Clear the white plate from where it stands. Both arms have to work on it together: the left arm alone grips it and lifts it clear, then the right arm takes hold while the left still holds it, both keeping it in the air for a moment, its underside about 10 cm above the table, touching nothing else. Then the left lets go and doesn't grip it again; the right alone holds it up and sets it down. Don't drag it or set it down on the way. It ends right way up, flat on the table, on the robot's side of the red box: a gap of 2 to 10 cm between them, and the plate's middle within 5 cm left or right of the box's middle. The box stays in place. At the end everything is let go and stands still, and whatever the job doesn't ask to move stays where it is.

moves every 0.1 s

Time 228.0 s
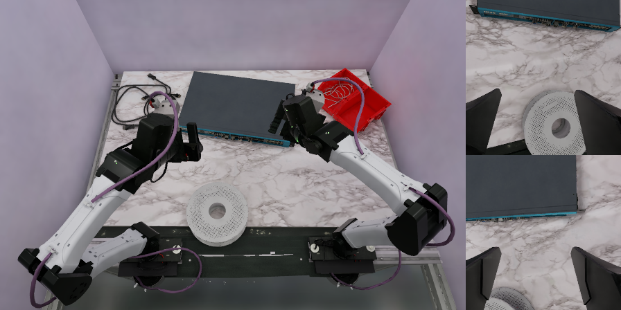C561 R539690377495564577594530481087 L465677354526559576596477485087

L502509493495505503500
L504517485490510506500
L506528478483515509500
L508534473479519512500
L509536471477522512500
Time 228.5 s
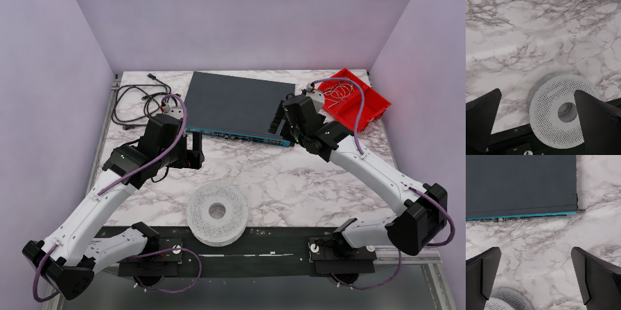C561 R539690377495564577594530481087 L466686350527573563596483478087

L510534470477523512500
L511531470477524511500
L512530470477524511500
L512530471477525510500
L512529473477525510500
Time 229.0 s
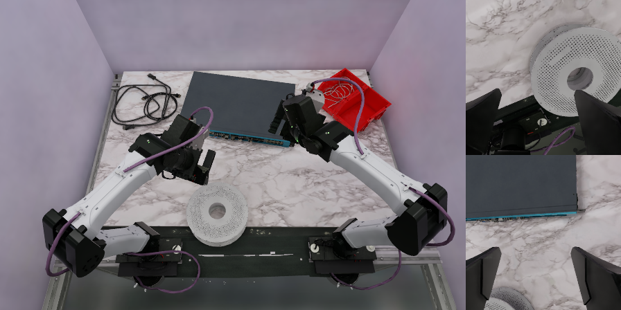C561 R539690377495564577594530481087 L469702340525592529590489459087

L511530475477524509500
L511531477477524509500
L510528481479522508500
L508525484481520507500
L507516488486515505500
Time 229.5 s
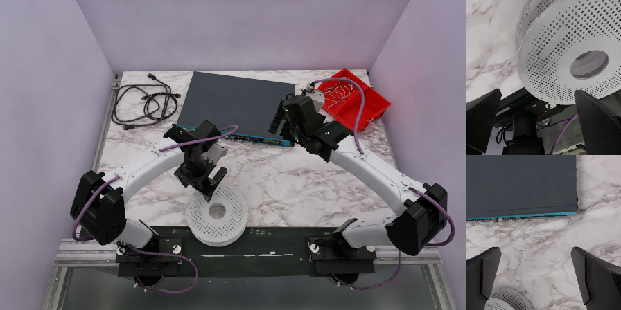C561 R539690377495564577594530481087 L472717334514599497581487442087

L506509492489512502500
L506500495494508500500
L505495497496506498500
L504493497497504498500
L504493496498503498500
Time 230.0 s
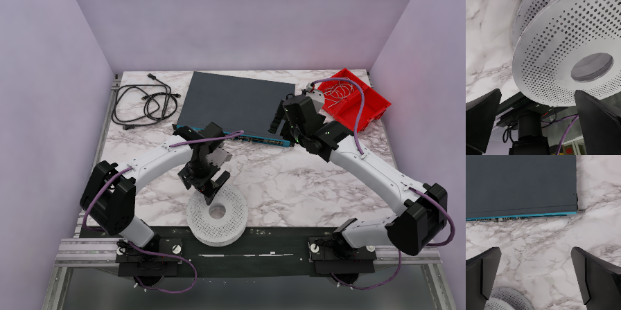C561 R539690377495564577594530481087 L472720334512599491577486438087

L504493496498503499500
L503493496498502499500
L503494497498502499500
L501496497
L500499497
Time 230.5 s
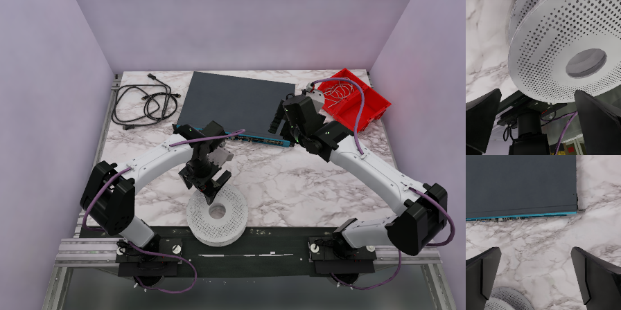C561 R539690377495564577594530481087 L473718333513599490576484437087

hold
hold
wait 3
L502506501
L504512501501500499500
L504518501
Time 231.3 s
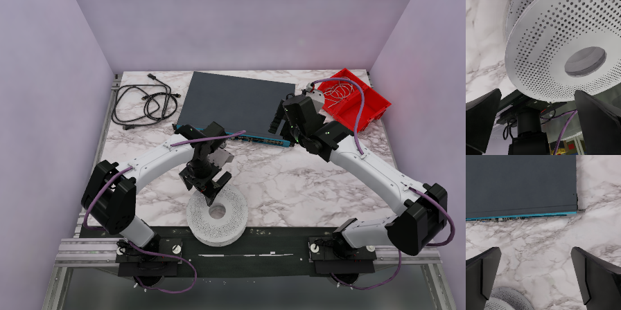C561 R539690377495564577594530481087 L474719332512599489575483436087

L504522500
L502525498
L503525498
L503524498
L503523498
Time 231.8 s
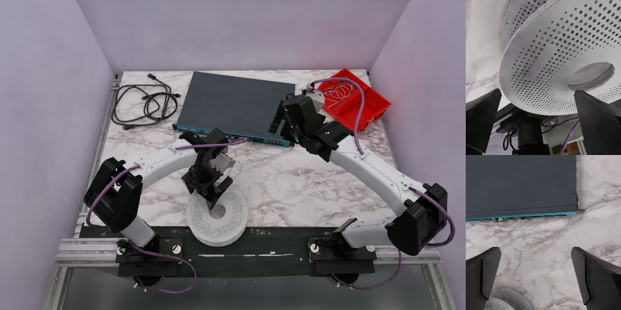C561 R539690377495564577594530481087 L474725331512599488574483435087

L502520498
L501517498500497500500
L501512499
L501509499
L500507498
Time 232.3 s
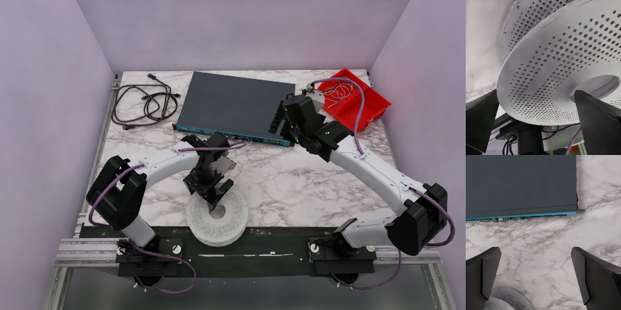C561 R539690377495564577594530481087 L475729331512599489574483435087

L499506498
L499506497
L499506497
L499505497
L500503499
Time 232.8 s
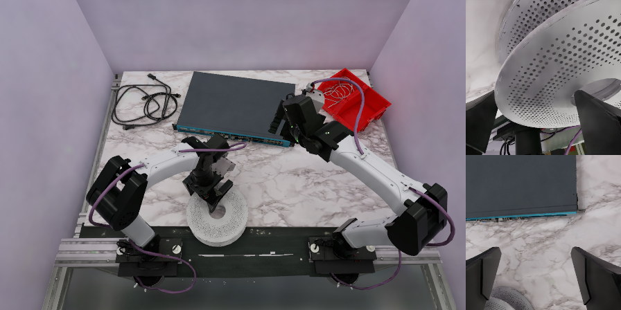C561 R539690377495564577594530481087 L474730331512599488575483436087

hold
hold
hold
hold
hold
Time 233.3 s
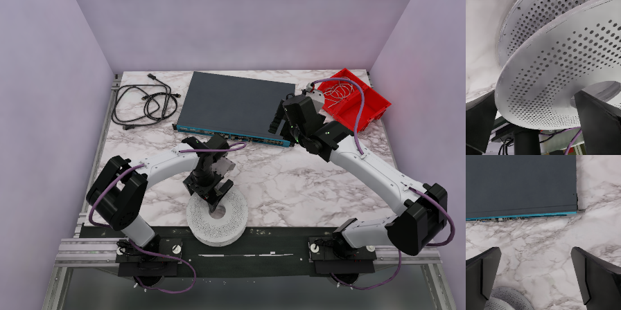C561 R539690377495564577594530481087 L475730331512599489576483437087

R500502498499499499500 L498500498499501501460
R500504496497498499500 L497499497499501501460
R501505490493494498500 L497493496498499502460
R502506485489490496500 L497487496498497502460
R504503480485485495500 L497475494498489502460
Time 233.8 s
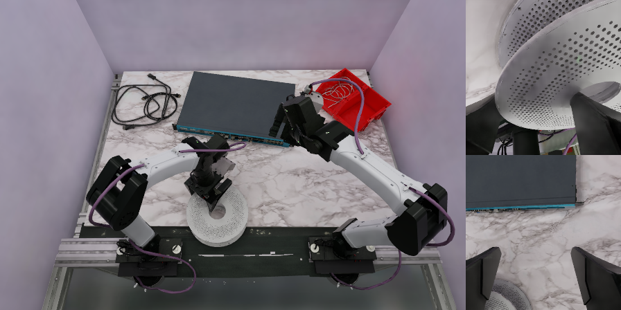C561 R540693374493570571595527484087 L475730331512599488577483438075

R505498477482482495500 L496463492498482502460
R504494476480480495500 L501450494500474501490
R503495472479479495500 L508442498503469500490
R501499469477478494500 L517444503503466499490
R502501467476477494500 L523450504502464500490
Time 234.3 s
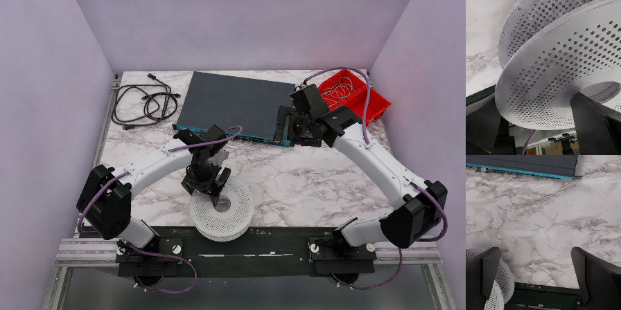C561 R541692367484584551598519499087 L478716330515599492591483463075

R501500467476477494500 L529460504501464501490
R501499467476477495500 L533467506501463501490
R500499466477477495500 L538475509501463501490
R499498466477477495500 L541481512501462501490
R498498467477478495500 L544485513501463501490
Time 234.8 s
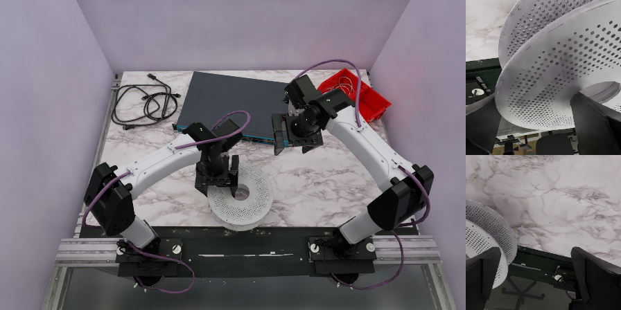C561 R541693358481596522597515518087 L491708330515599497599485501075

R497498469477478495500 L546486514502464500490
R496498472479481496500 L544486515503467500490
R496498474481482496500 L540487515504471499490
R495497477485486498500 L531488515505477499490
R495495481489488499500 L524488513505482499490
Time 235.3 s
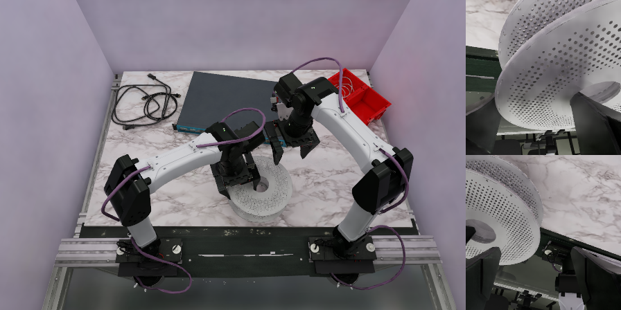C561 R539694352485599498593515533087 L505708332513599501594487532075

R497495486492492500500 L515488512505488498490
R498494490495495500500 L509488512505492498490
R498494492497497501500 L505488511505495498490
R498495493498497501500 L504488511505497498490
R498495494498498501500 L504488510505498498490
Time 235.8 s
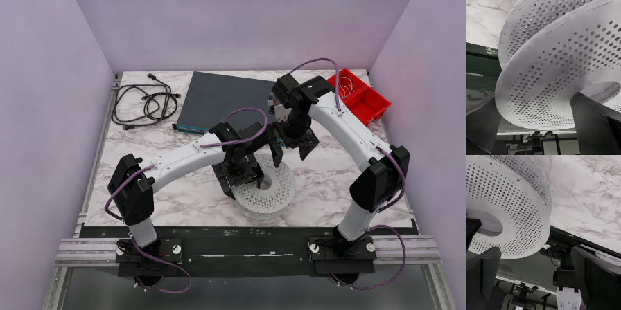C561 R539694350485599494592516536087 L507708332513599502591488539075

R498495495 L504488510505499498490
R499496497 L504489509505499498490
R499498498 L502493506503499499490
R500500499 L499497503
L499499501
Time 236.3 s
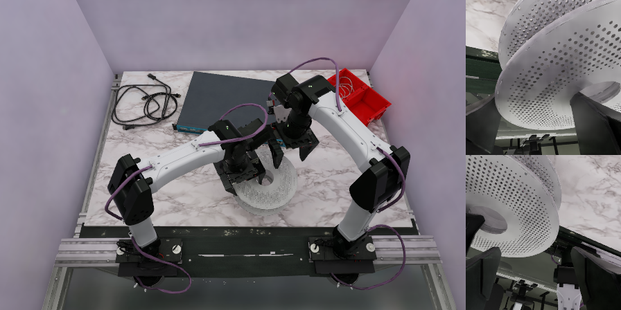C561 R539693349485599492591517537087 L509705334514599506591485539075

hold
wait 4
R498505499
R495510496501500501500
R495515494
R496519492
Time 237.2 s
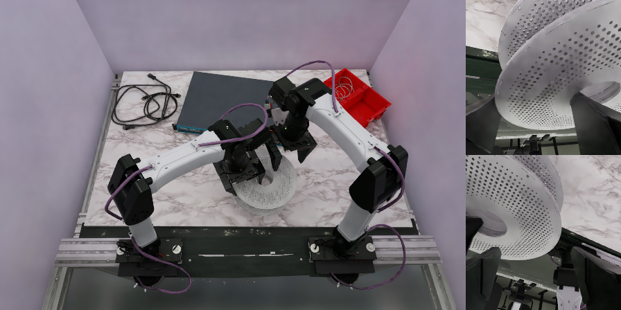C561 R538696348486599490591517538087 L508705334514599506591485539075

R497516495
R497512498503502502500
R496512499504502502500
R496514498503502502500
R497516497502502501500
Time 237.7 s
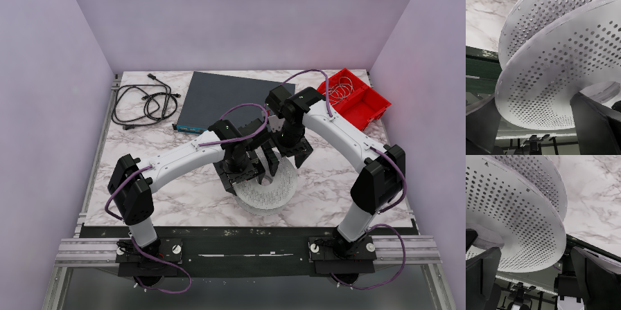C561 R536702347486599490591517539087 L508705334514599506591485539075

R498516497502502501500
R499512498502502501500
R499510497
R499504498502502501500
R500502498502502501500
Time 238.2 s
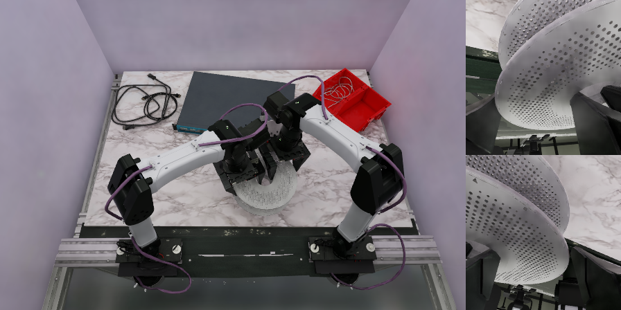C561 R536706346486599490591517539087 L508705334514599506591485539075

R501500498
R501500498
R502500497
R502500497
R502499497
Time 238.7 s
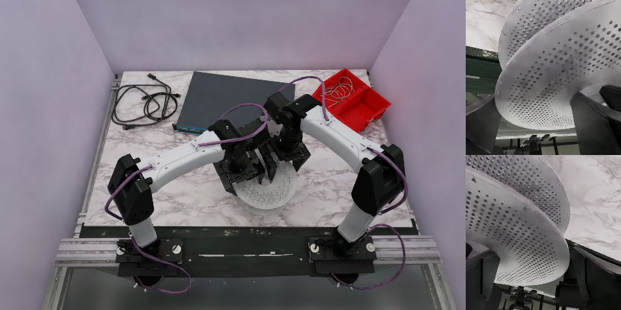C561 R536707346486599491591517538087 L508705334514599506591485539075

R501499499
hold
hold
hold
hold
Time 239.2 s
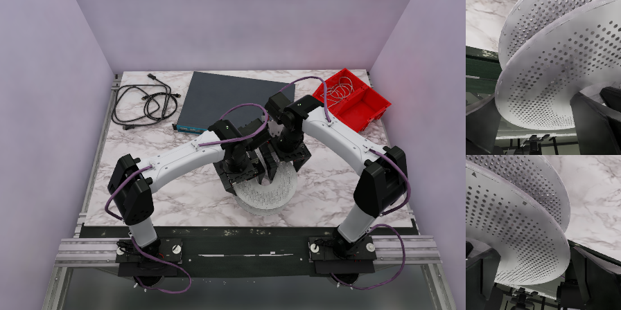C561 R536706346485598492591517537087 L508705334514599506591485539075

hold
R500500500500500500460
R500500500500500500460
R501500500500500499460
R501501500500499499460
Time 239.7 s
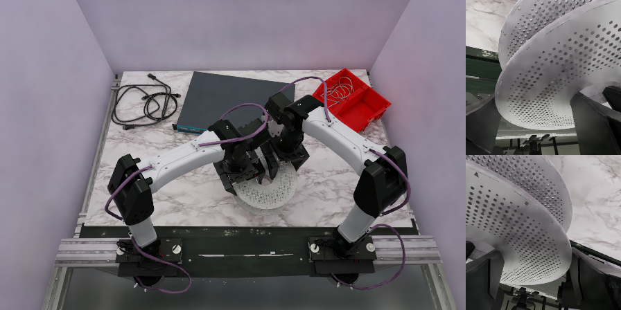C561 R536706346484598491591518537075 L509705334514599506591485539075

R501500500500499499460
R501500500500499499460
hold
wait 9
L499500500500500500514
L499500500500500500512
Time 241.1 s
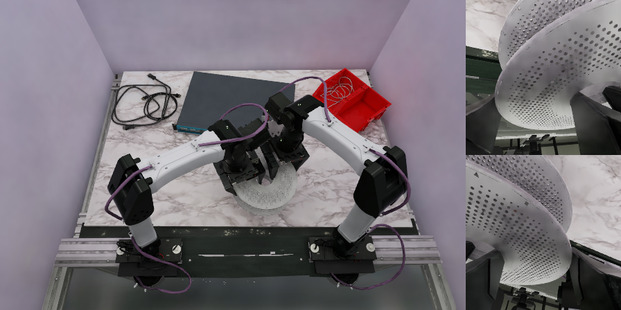C561 R536706346485599492591517537075 L509705334514599506591485539080

L497494499500500500512
R498499500 L495489497
R497498499499502503490 L492480495
R496497499499502504490 L488473493
R497497498499501504490 L484468491498500503500
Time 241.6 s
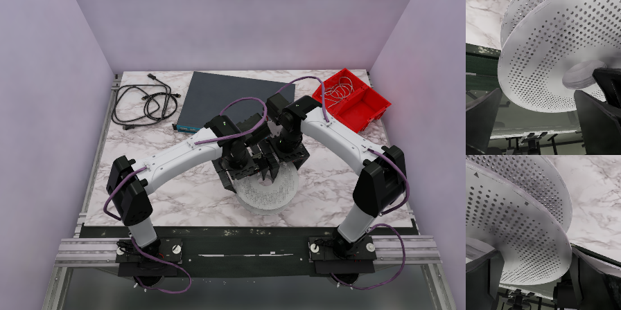C561 R537707346488599493591514539075 L509698335517598509590481539086

R497497498499501504490 L482468490498500504500
R505498501499499503490 L479476489497500505500
R514498503499498502490 L476485488496500506500
R533498508500494501490 L478495489496500506500
R547499511500492500490 L483500491496500505500
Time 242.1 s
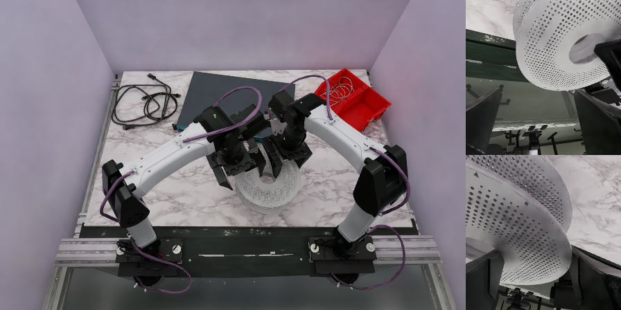C561 R540707349485599492590517540075 L506688333518598509590480539086

R563499512500488500490 L487503495497500504500
R572499511499485499490 L490504496497500504500
R577500510499482499490 L491504497497500504500
R578500509499481499490 L491504497498501504500
R577500508498479499490 L492504498498501503500
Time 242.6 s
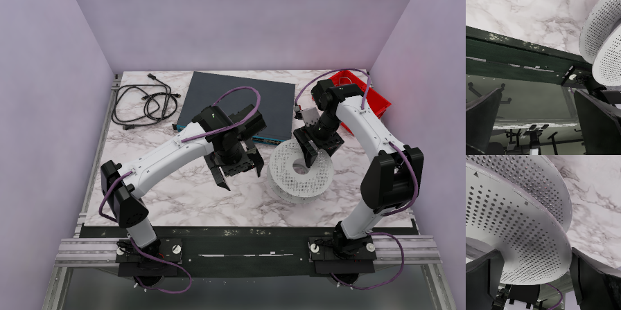C561 R567706357485599493586517548075 L505688333516598508590482539086

R576500509498478499490 L494504498499501503500
R576500511497478499490 L496503499
R576501514497478498490 L498503498
R576502513497478498490 L499503499
R576503511496478497490 L500503499
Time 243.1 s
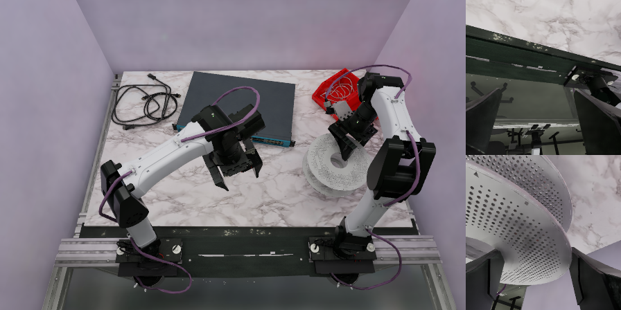C561 R596707364485599492577516562075 L504689332515599507591484539086

R575508510496479497490 L500503499
R574514509495479497490 L500502499
R563527506495481498490 L500502499
R552536503495482498490 L500502499
R533542500495484498490
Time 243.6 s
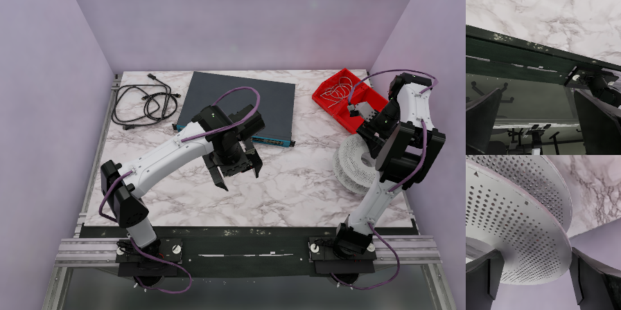C561 R620714370487599490565516574075 L504689332514599507591484539086

R520544500496485498490
R510542495495489498490
R507539493495493498490
R506530493496496497490
R505524493496498497490
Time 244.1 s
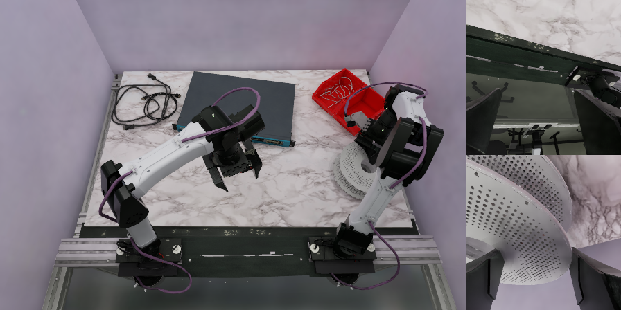C561 R622727371488599489558516580075 L503689332514599506591484539086

R504518494496498497490
R502515494495498498490
R501512493494499498490
R500510492493499498490
R501508491493499498490
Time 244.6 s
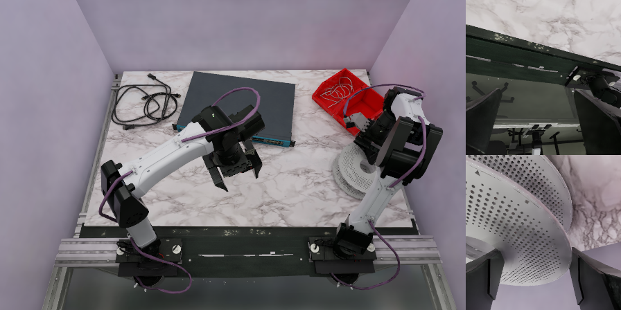C561 R623729372489599490558515580075 L503689332514599506591484539086

R501507491494499498490
R501506492494499498514
R502505492494499498513
R501505492494499498512
R501505492494499498500
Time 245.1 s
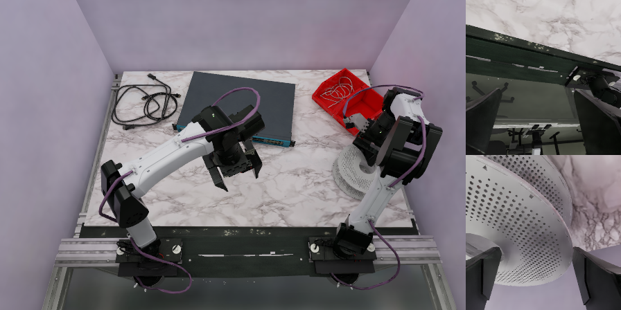C561 R623730372489599488558516580086 L503689332514599506591484539086

R501505493495499498500
R501503494497499499500
R501501496
R500501497
R499501497
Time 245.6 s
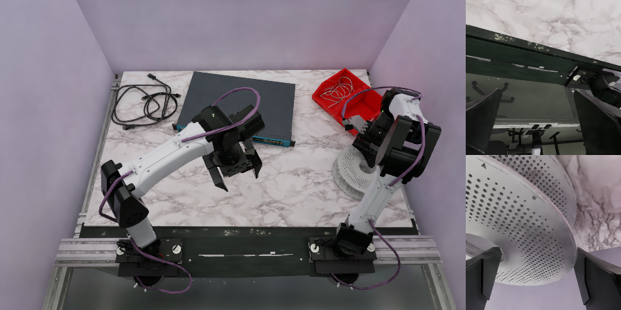C561 R623731371490598485557517580086 L503689332514599506591484539086

R499501498
R499501498
R499501498
R499501498
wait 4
R500494504
R499488508499500500500
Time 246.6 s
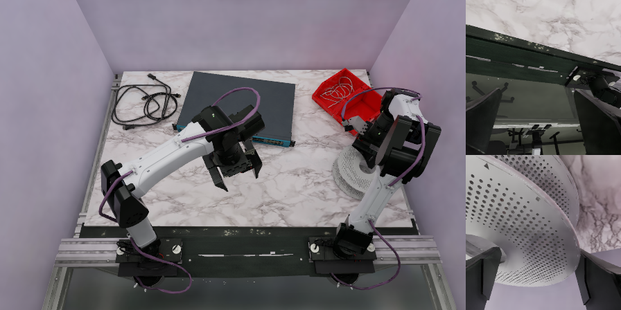C561 R623731370490598484557518580086 L503689332514599506591484539086

R501477510
R502468512
R503464511
R503464509
R504471508
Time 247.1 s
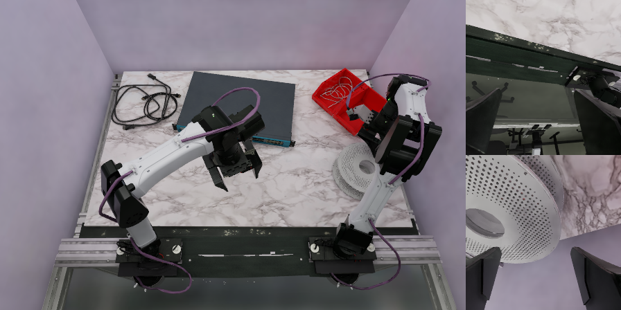C561 R625720375491599486557516580086 L503689332514599506591484539086

R505478508498500501500
R503488504
R502494501
R501497500
R501497502
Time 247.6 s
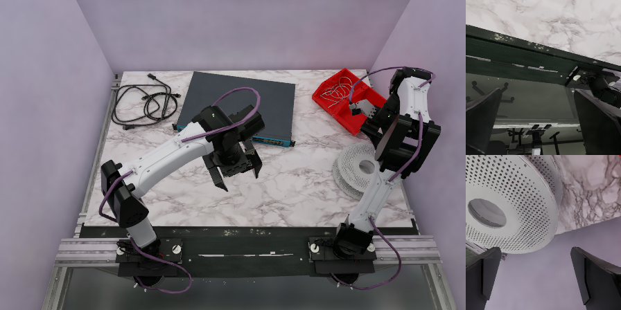C561 R625716376490598484557519580086 L503689332514599506591484539086

R502498504
R502498504
R502498504
R501499502
hold
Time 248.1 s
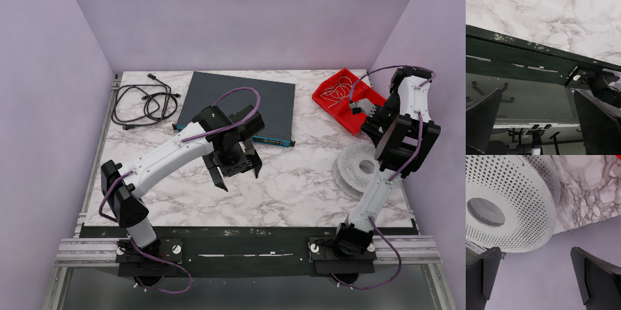C561 R625716377490598484557519580086 L503689332514599506591484539086

hold
hold
hold
hold
hold
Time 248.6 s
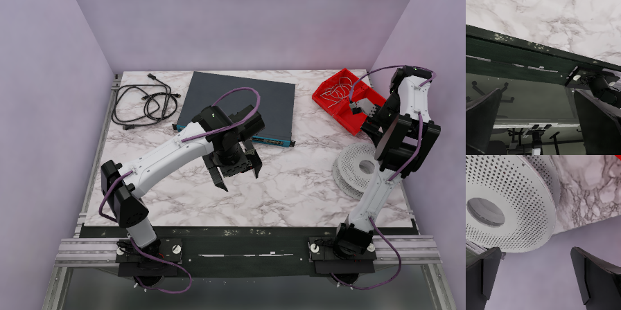C561 R625716377490598484557519580086 L503689332514599506591484539086

hold
hold
hold
hold
hold
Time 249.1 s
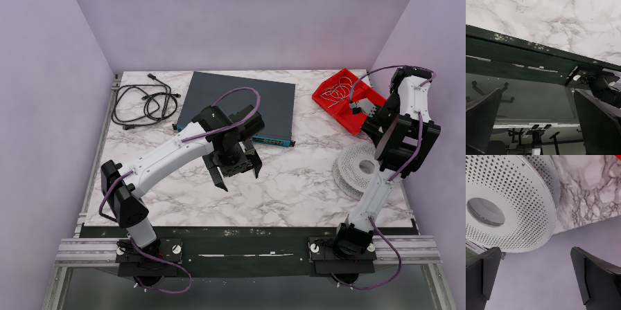C561 R625716377490598484557519580086 L503689332514599506591484539086

hold
hold
hold
hold
hold
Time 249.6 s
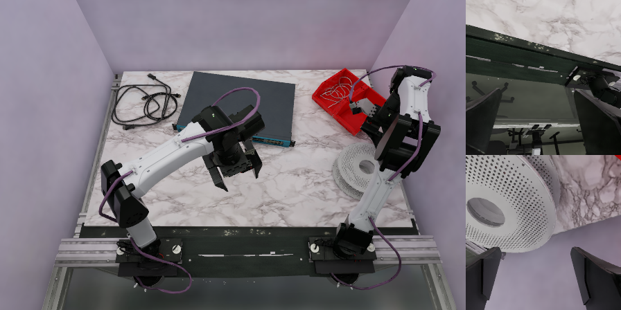C561 R625716377490598484557519580086 L503689332514599506591484539086

done
